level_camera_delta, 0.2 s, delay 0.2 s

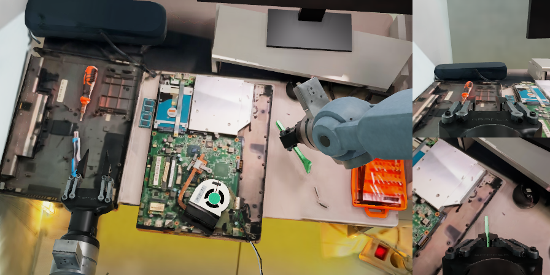R 167 1031 365, -16 94 30, 88 0 47, 5. L -211 970 301, 5 24 97, 100 3 -6, 35. Camera 1063, 0 94 33, 100 0 0

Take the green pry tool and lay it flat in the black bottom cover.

R485449499502507515495 L500500500500500500501
